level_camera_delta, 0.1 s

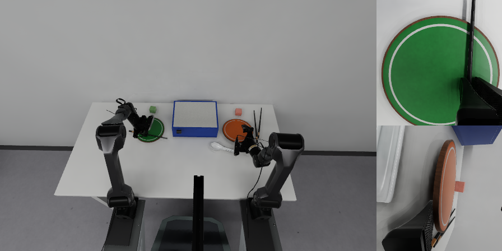R 297 926 559, -14 41 90, -7 -91 40, 99. L -256 968 590, 25 97 -7, -22 -1 -97, 15. Camera 988, -1 83 55, 100 1 0

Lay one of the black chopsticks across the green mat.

R502505498484500498501 L497485501501500500499
